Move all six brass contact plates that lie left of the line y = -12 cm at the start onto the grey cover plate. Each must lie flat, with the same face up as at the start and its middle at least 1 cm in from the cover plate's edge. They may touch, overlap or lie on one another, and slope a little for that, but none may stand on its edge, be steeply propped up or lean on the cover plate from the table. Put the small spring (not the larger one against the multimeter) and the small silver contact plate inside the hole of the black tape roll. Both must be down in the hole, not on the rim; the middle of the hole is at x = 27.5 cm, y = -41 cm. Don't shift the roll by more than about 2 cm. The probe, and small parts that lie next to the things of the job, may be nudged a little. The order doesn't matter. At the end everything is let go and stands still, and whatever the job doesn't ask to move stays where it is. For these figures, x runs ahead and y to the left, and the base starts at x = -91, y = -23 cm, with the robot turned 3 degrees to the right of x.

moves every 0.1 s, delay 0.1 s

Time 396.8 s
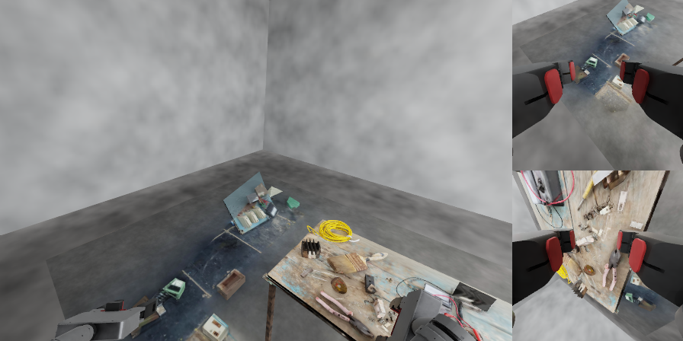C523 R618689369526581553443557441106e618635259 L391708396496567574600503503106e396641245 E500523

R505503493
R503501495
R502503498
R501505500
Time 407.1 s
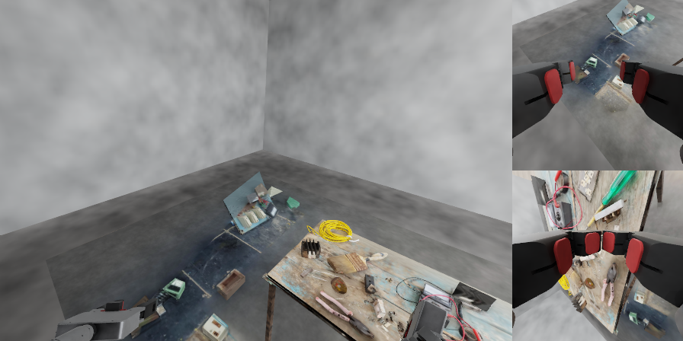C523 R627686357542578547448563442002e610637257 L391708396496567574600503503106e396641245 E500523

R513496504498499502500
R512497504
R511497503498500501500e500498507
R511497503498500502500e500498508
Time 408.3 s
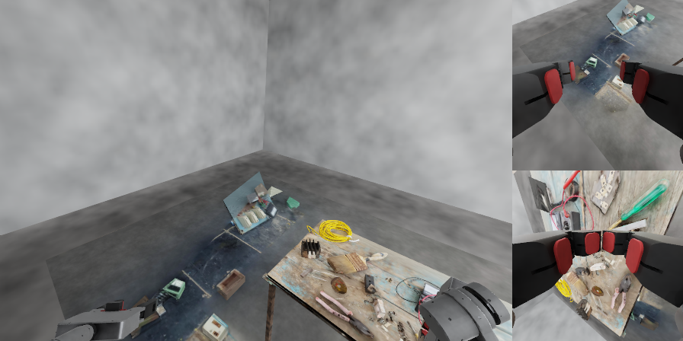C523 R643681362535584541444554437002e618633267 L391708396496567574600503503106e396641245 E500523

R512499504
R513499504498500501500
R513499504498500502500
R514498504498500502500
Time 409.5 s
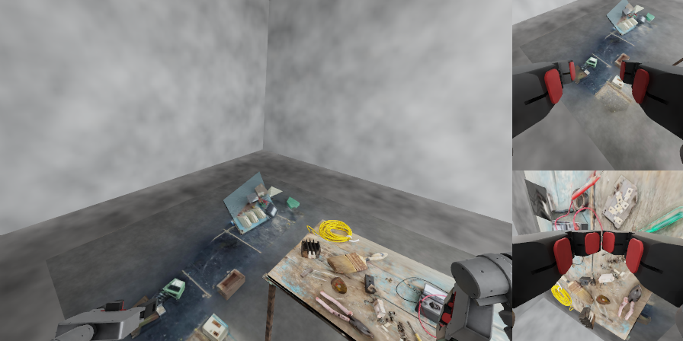C523 R660681366527591532442542430002e628625277 L391708396496567574600503503106e396641245 E500523

R514499505498500502500
R513500504
R512500504498499502500
R513501504498499502500
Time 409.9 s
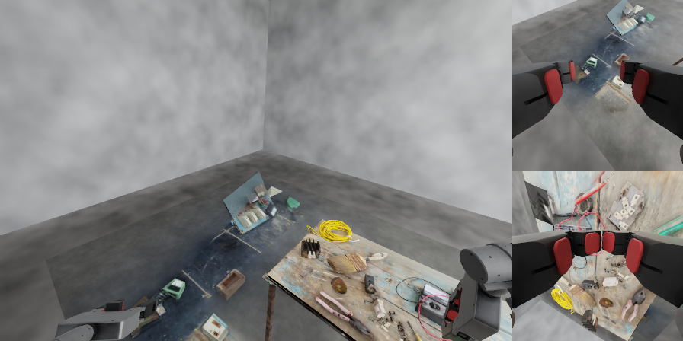C523 R666682368525592530441538429002e632621281 L391708396496567574600503503106e396641245 E500523

R514500504498500502500
R513500504
R511500504498499501500
R510501503498499502500
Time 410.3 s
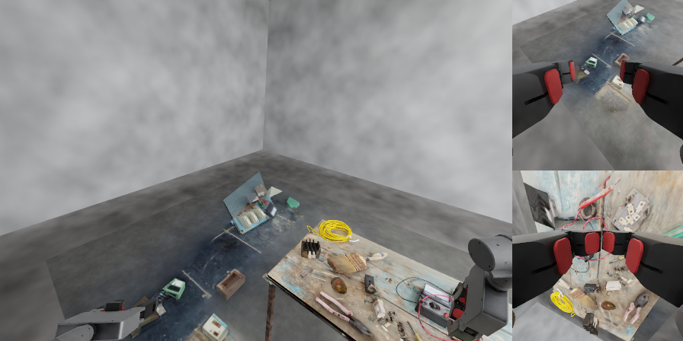C523 R672682369523594527441535427002e635618284 L391708396496567574600503503106e396641245 E500523

R510501504
R509500503499500501500
R508500502
R507500503499500501500
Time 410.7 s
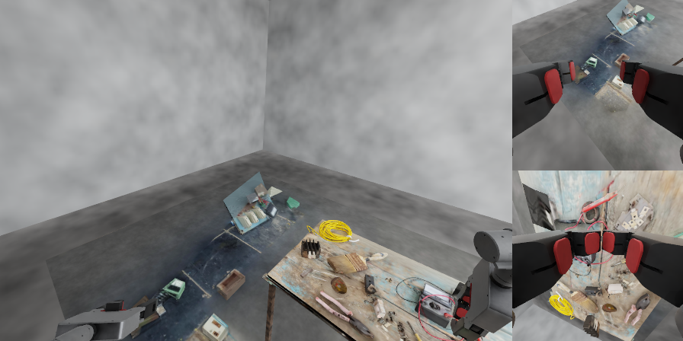C523 R675682371521594526441533427002e637615286 L391708396496567574600503503106e396641245 E500523

R506501503
R506500502499500501500
R504500501
R503500502
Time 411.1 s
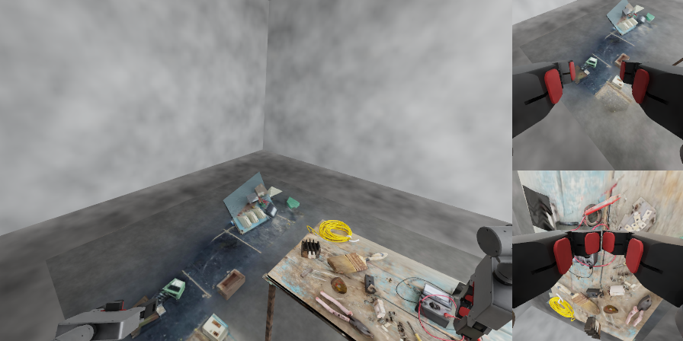C523 R678683371520595524440531426002e639612288 L391708396496567574600503503106e396641245 E500523

R504500502499499501500
R504500501
R504500501
R503501501
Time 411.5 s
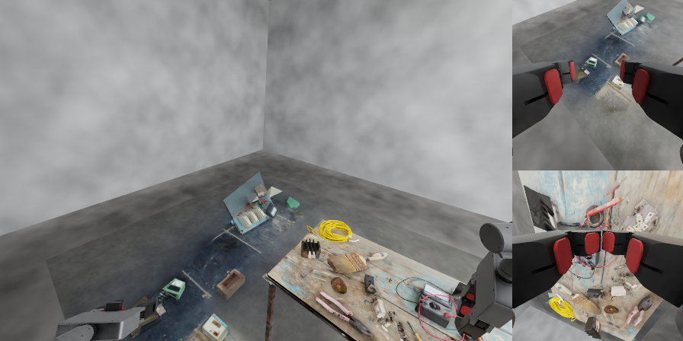C523 R680683372519595523441530425002e640610289 L391708396496567574600503503106e396641245 E500523

R503500501
R503500502499500501500
R504501501
R504500502
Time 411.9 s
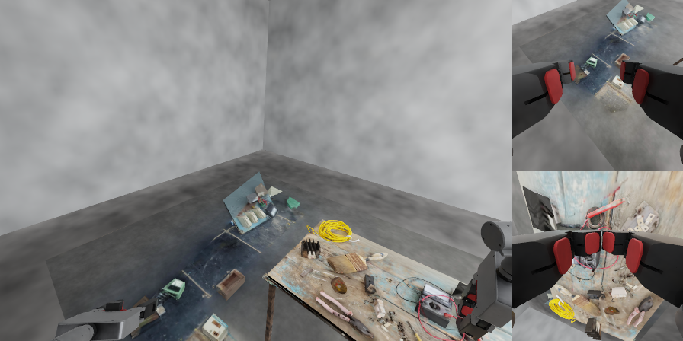C523 R681683373518596523440529425002e640609290 L391708396496567574600503503106e396641245 E500523

R503500501
R503500501499500501500
R503500501
R503500502
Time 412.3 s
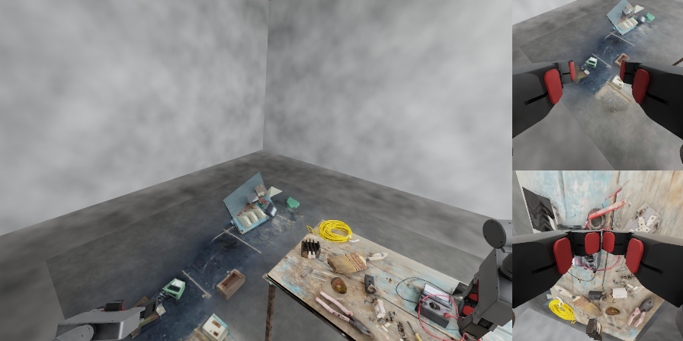C523 R683683373517596522440528425002e641607291 L391708396496567574600503503106e396641245 E500523

hold
hold
hold
hold
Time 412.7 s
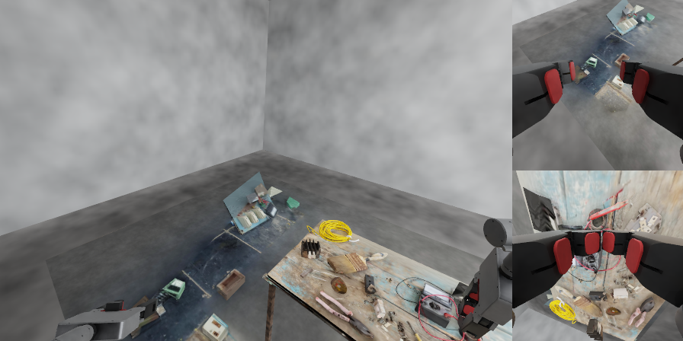C523 R683683373517596522440527425002e642606291 L391708396496567574600503503106e396641245 E500523

R505502498500495502500
R509505498500491504500
R511505498501492504500
R509503499501493503500
R508503499500494503500
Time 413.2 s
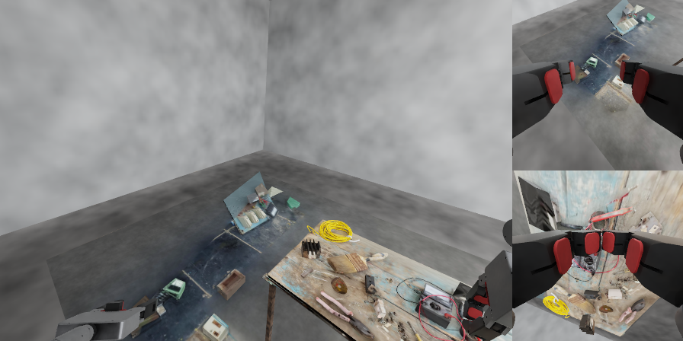C523 R687686372509597523449525418002e646603289 L391708396496567574600503503106e396641245 E500523

R508503499500494503500
R507503499501494503500
R506503499501495503500
R506502499500496502500
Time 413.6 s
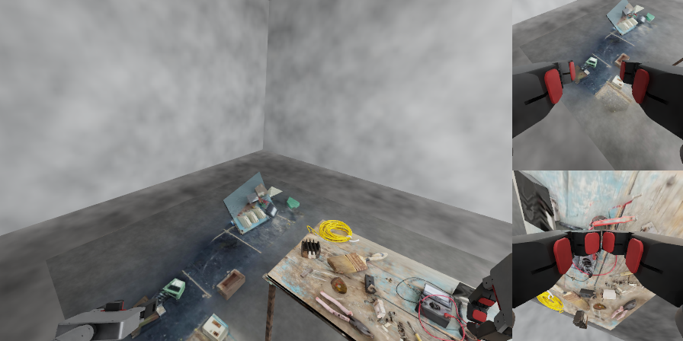C523 R690687371503597524455523414002e649600289 L391708396496567574600503503106e396641245 E500523

R505501499500496502500
R503501500500497502500
R502502500
R501503501
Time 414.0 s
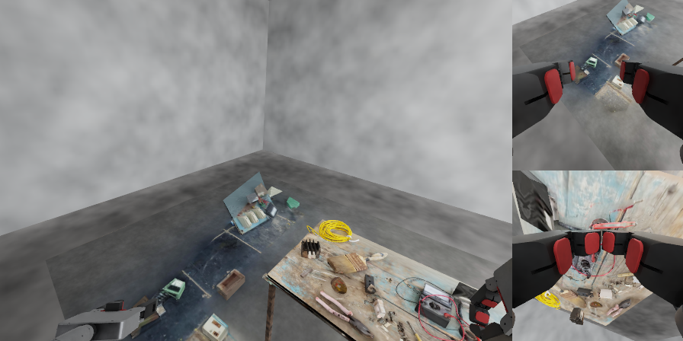C523 R691688371499597524458522412002e651596290 L391708396496567574600503503106e396641245 E500523

R501504500e504501495
R501504500e504501494
R501503500
R501503500
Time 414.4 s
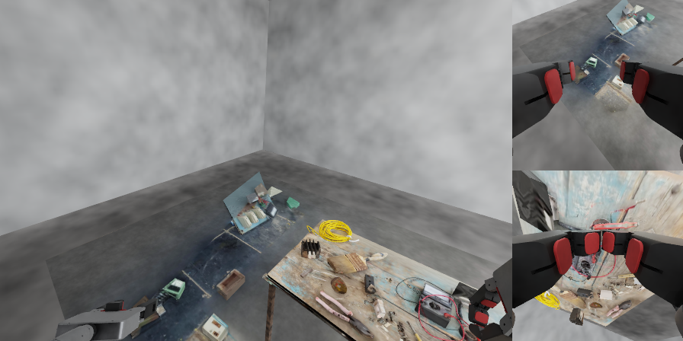C523 R692689372499597525458522412002e652596289 L391708396496567574600503503106e396641245 E500523

R501504500
R501504499
R500504500
R500503500
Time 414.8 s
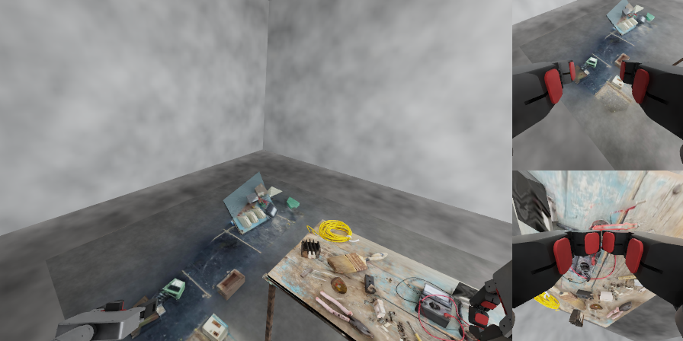C523 R692691371500597524458522412002e652596289 L391708396496567574600503503106e396641245 E500523

R501503500
R501504500
R500503500
hold
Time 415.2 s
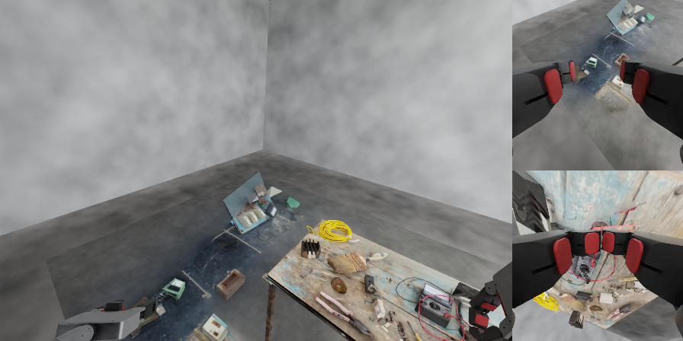C523 R693692371500597524458522412002e652596289 L391708396496567574600503503106e396641245 E500523

hold
hold
hold
R500499500500500500511
R500499500500500499511
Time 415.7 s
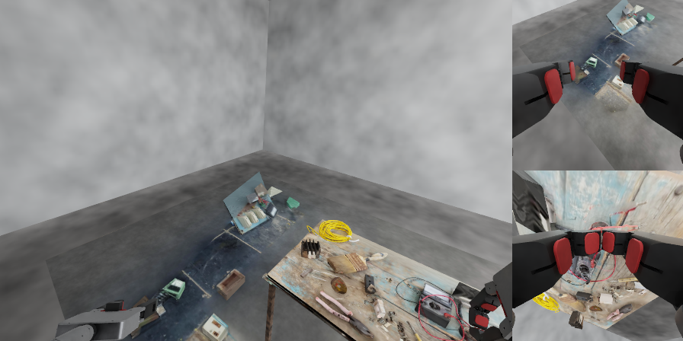C523 R693692371500597524458522412009e652596289 L391708396496567574600503503106e396641245 E500523

hold
hold
R500500499500500500510
R500500500500500500510
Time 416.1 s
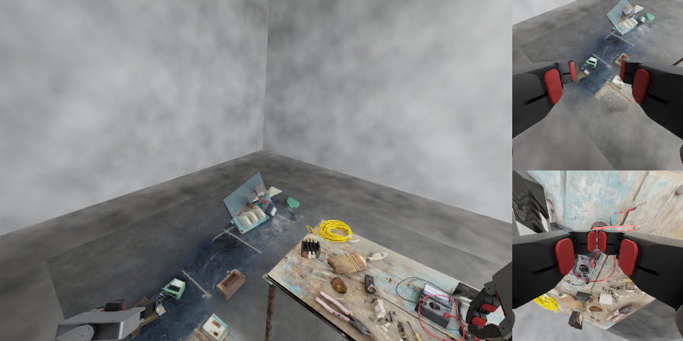C523 R693693371500597525458522412006e652597289 L391708396496567574600503503106e396641245 E500523

R500500500500500500508
hold
hold
hold
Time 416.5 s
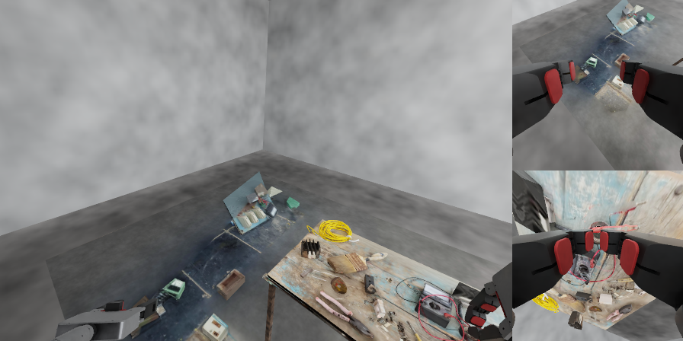C523 R693693371500597524458522412019e652597289 L391708396496567574600503503106e396641245 E500523

hold
R500500500500500500505
R500499500500500500508
R500499500500500500510
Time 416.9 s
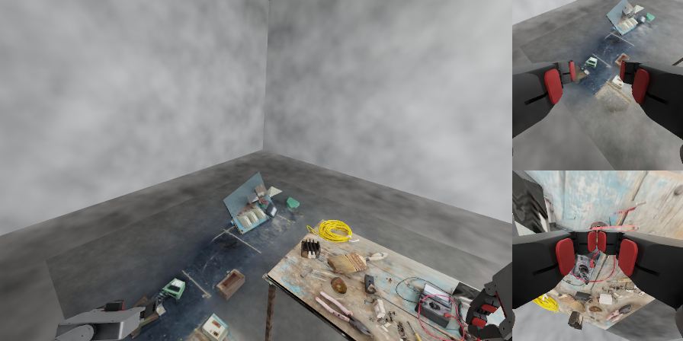C523 R693693371500597524458522412005e652597289 L391708396496567574600503503106e396641245 E500523

R500500500500500500508
R500500500500500500505
hold
hold
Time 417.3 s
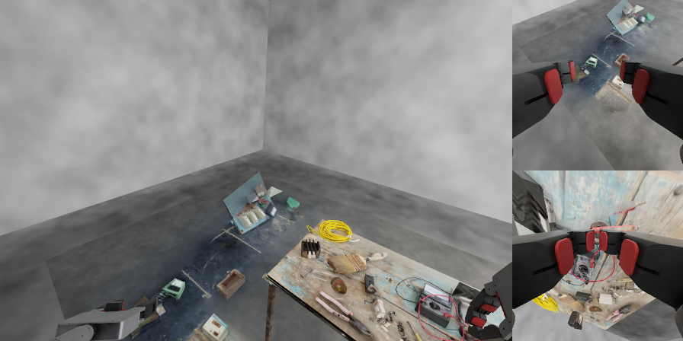C523 R693693371500597524458522412016e652597289 L391708396496567574600503503106e396641245 E500523

hold
R500500500500500500505
R500500500500500500510
R500500500500500500510
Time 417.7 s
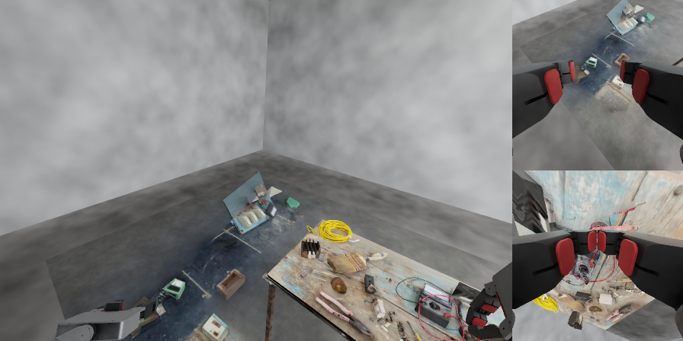C523 R693693371500597524458522412007e652597289 L391708396496567574600503503106e396641245 E500523

R500500500500500500507
hold
hold
hold
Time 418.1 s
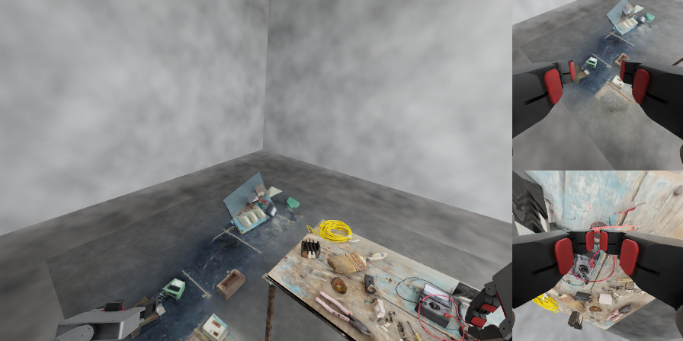C523 R693693371500597524458522412017e652597289 L391708396496567574600503503106e396641245 E500523

hold
R500500500500500500510
R500500500500500500510
R500500500500500500508
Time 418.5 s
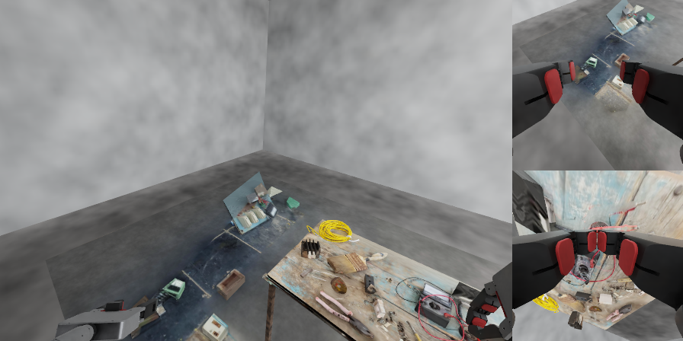C523 R693693371500597524458522412008e652597289 L391708396496567574600503503106e396641245 E500523

R500500500500500500505
hold
hold
hold
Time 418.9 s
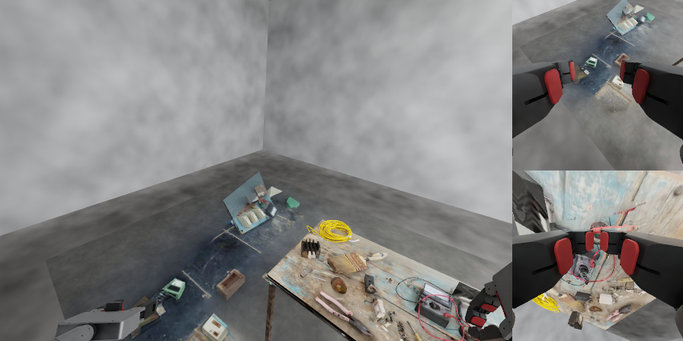C523 R693693371500597524458522412018e652597289 L391708396496567574600503503106e396641245 E500523

hold
R501500500500500500510
R500500500500500500506
hold
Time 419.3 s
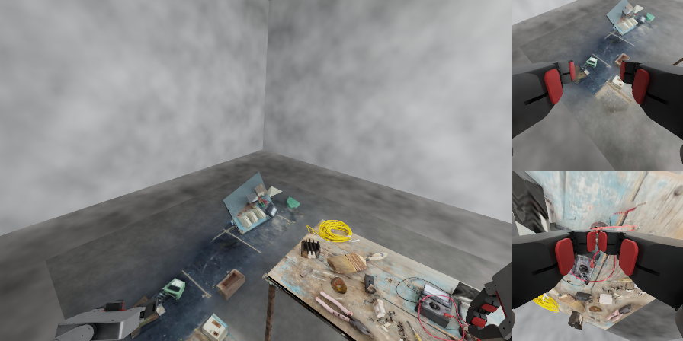C523 R693693371500597524458522412011e652597289 L391708396496567574600503503106e396641245 E500523

hold
hold
hold
hold
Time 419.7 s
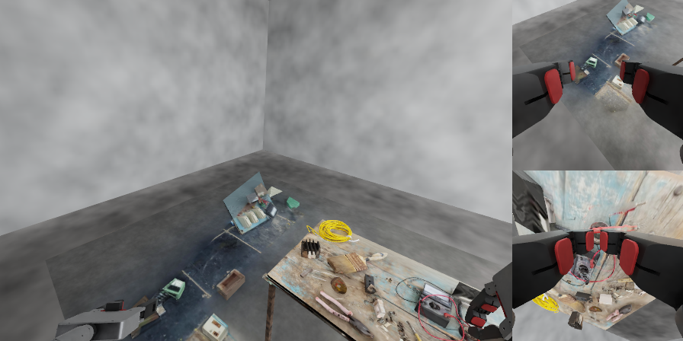C523 R693693371500597524458522412014e652597289 L391708396496567574600503503106e396641245 E500523

R500500500500500500509
R500500500500500500505
hold
hold
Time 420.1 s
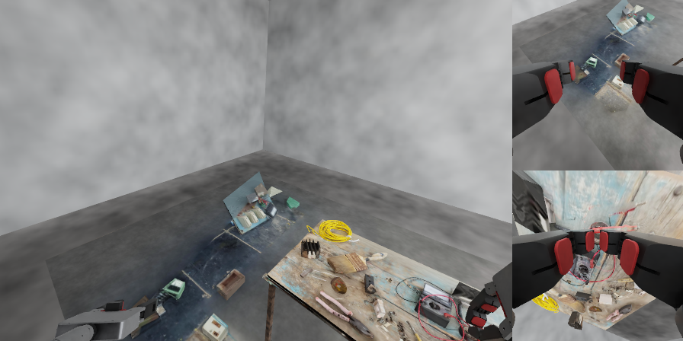C523 R693693371500597524458522412018e652597289 L391708396496567574600503503106e396641245 E500523

hold
R500500500500500500505
R500499501500500500508
R500499500
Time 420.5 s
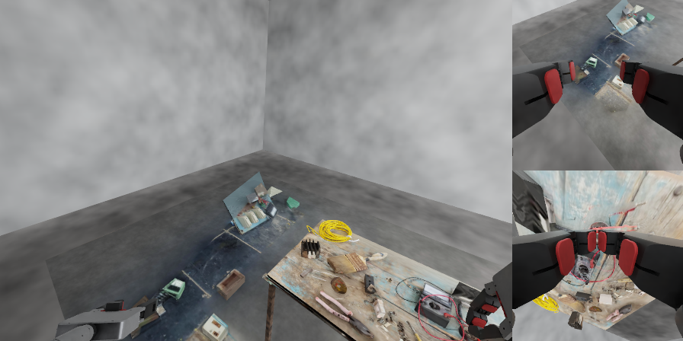C523 R693693371500597524458522412016e652597289 L391708396496567574600503503106e396641245 E500523

hold
hold
hold
R500500500500500500505
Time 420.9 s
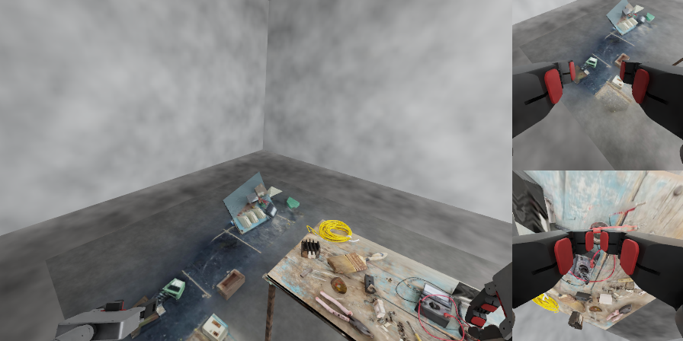C523 R693693371500597524458522412014e652597289 L391708396496567574600503503106e396641245 E500523

R500500500500500500509
R500500500500500500505
hold
hold
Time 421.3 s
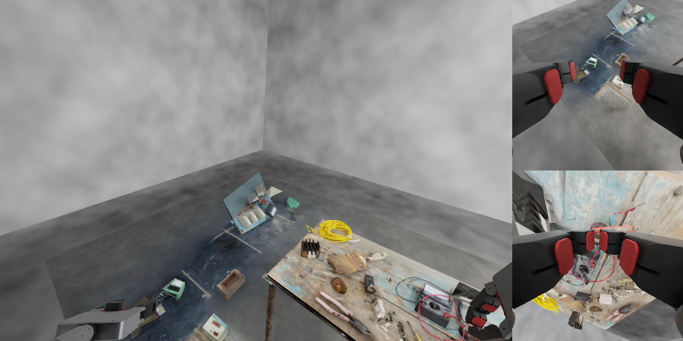C523 R693693371500597524458522412016e652597289 L391708396496567574600503503106e396641245 E500523

hold
R501500500500500500507
R501500500500500500508
R500500500500500500510
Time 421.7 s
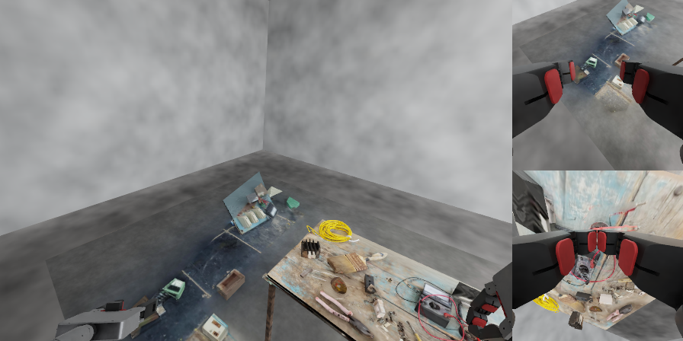C523 R693693371500597524458522412006e652597289 L391708396496567574600503503106e396641245 E500523

R500500500500500500508
hold
hold
hold
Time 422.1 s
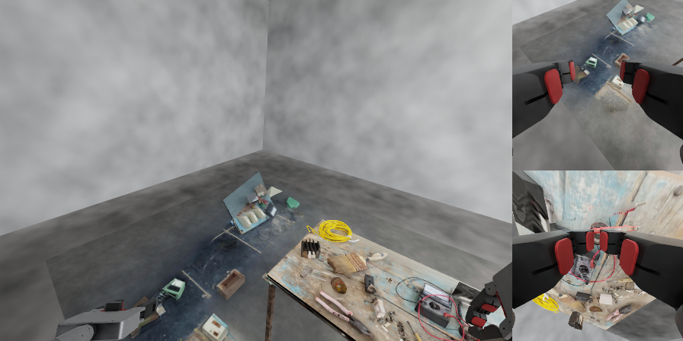C523 R693693371500597524458522412018e652597289 L391708396496567574600503503106e396641245 E500523

R500500500500500500505
R500500500500500500508
R500500500500500500510
R500500500500500500507
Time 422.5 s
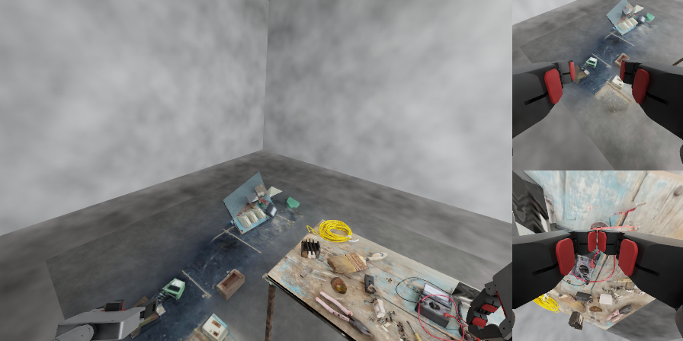C523 R693693371500597524458522412008e652597289 L391708396496567574600503503106e396641245 E500523

R500500500500500500505
hold
hold
hold
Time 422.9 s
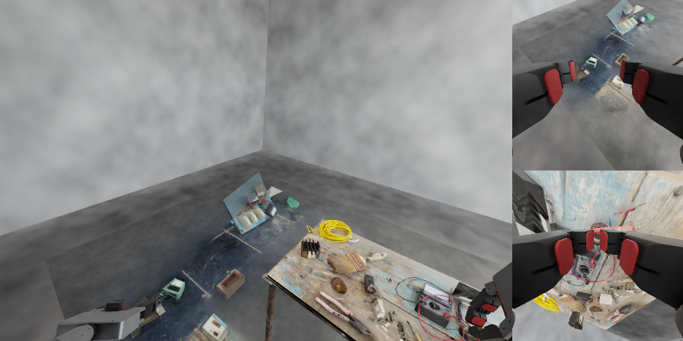C523 R693693371500597524458522412018e652597289 L391708396496567574600503503106e396641245 E500523

R500499500500500500506
R500499500500500500510
R500500500500500500510
R500500500500500500507
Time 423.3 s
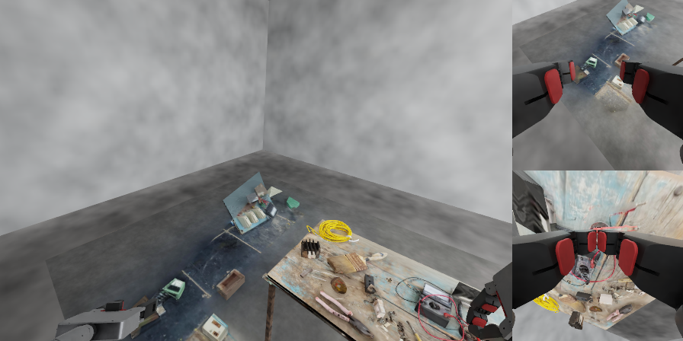C523 R693693371500597524458522412007e652597289 L391708396496567574600503503106e396641245 E500523

R500500500500500500505
hold
hold
hold
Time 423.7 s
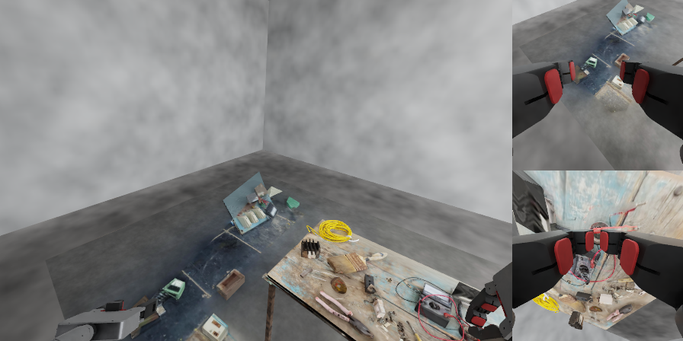C523 R693692371500597524458522412018e652597289 L391708396496567574600503503106e396641245 E500523

hold
R500500500500500500509
R500500500500500500507
R500500500500500500506
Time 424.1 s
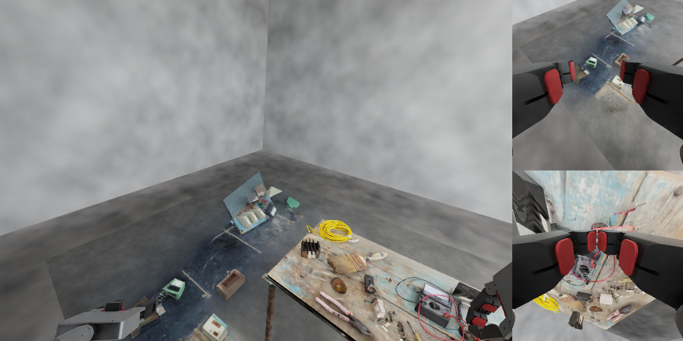C523 R693692371500597524458522412010e652597289 L391708396496567574600503503106e396641245 E500523

hold
hold
hold
hold
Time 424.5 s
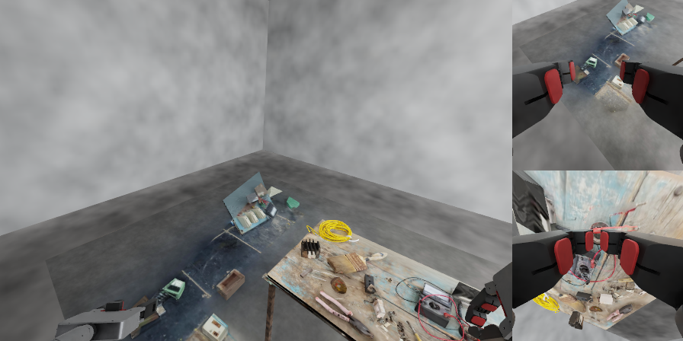C523 R693692371500597524458522412019e652596289 L391708396496567574600503503106e396641245 E500523

R500500500500500500506
R500499500500500500508
R500499500500500500510
R500500500500500500508
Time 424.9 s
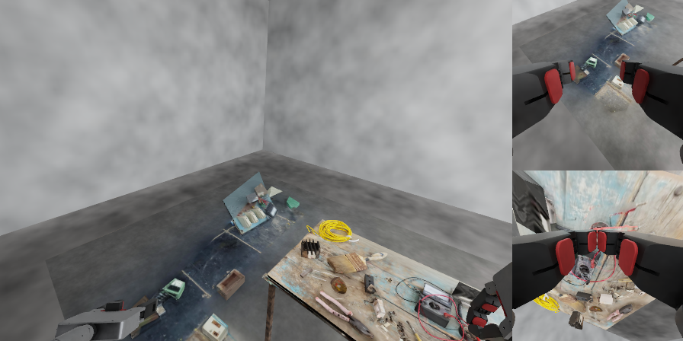C523 R693692371500597524458522412008e652596289 L391708396496567574600503503106e396641245 E500523

hold
hold
hold
hold
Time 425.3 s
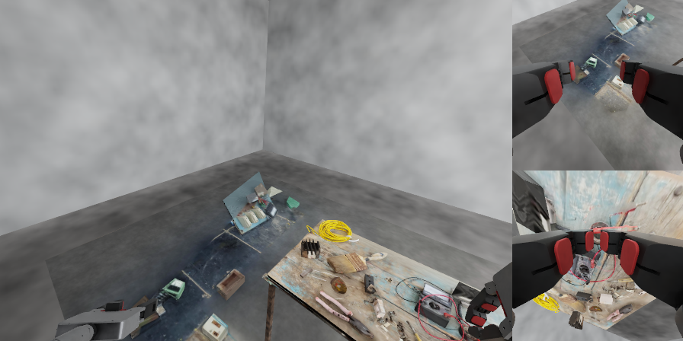C523 R693692371500597524458522412018e652596289 L391708396496567574600503503106e396641245 E500523

hold
R500500500500500500506
R500500500500500500508
R500500500500500500510
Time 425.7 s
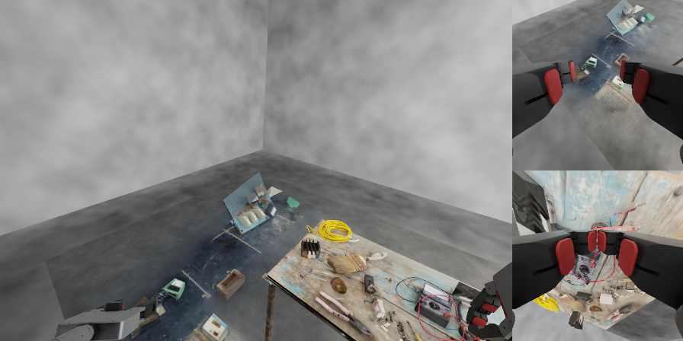C523 R693692371500597524458522412006e652596289 L391708396496567574600503503106e396641245 E500523

R500500500500500500507
hold
hold
hold
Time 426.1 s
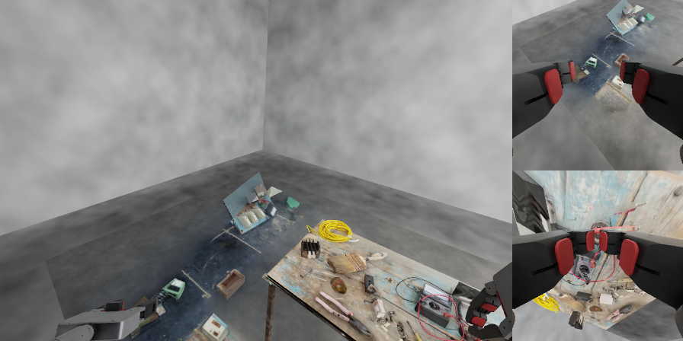C523 R693692371500597524458522412016e652596289 L391708396496567574600503503106e396641245 E500523

hold
R500500500500500500510
R500499500500500500510
R500500500500500500507
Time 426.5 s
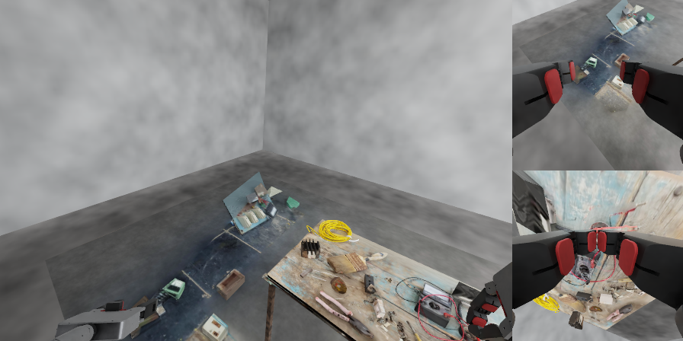C523 R693692371500597524458522412007e652596289 L391708396496567574600503503106e396641245 E500523

R500500501500500500505
hold
hold
hold
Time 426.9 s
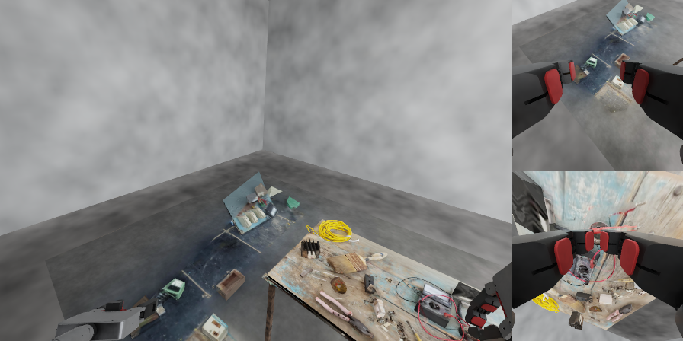C523 R693693371500597524458522412018e652596289 L391708396496567574600503503106e396641245 E500523

R500494500500500500540
R500488500500500500540
R500488500500500500540
R499488500500500500540
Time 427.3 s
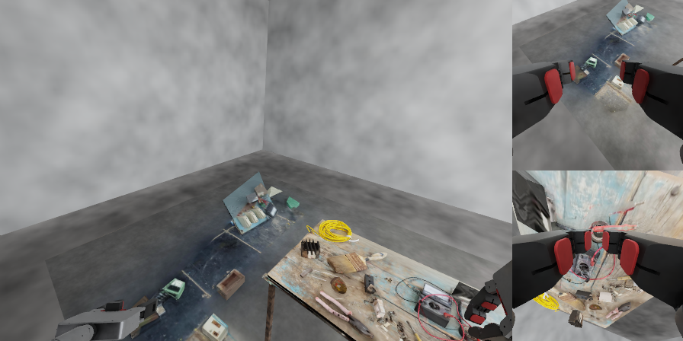C523 R692690371500597524458522412075e652595289 L391708396496567574600503503106e396641245 E500523

R499486500500500500534
R499485500500500500540
R498488500500500500508
R495490501501502498500
